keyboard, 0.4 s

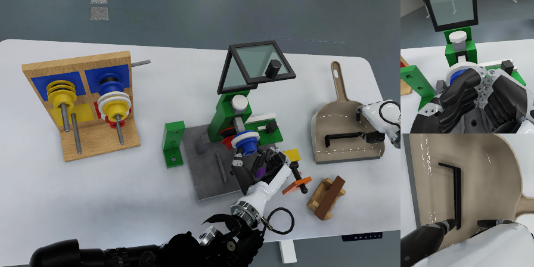R 600 695 370, -7 97 24, -16 -25 95, 29, tips -33 98 196, -38 152 215, -44 110 161, -64 116 153, -85 122 146. L 224 604 238, -21 45 87, 98 13 16, 34, tips 40 104 193, 43 173 206, 46 120 151, 68 124 144, 89 128 137. Camera 762, 16 90 40, 98 -18 0

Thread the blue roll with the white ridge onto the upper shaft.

R> z3 L> a5 f1 w20 x15
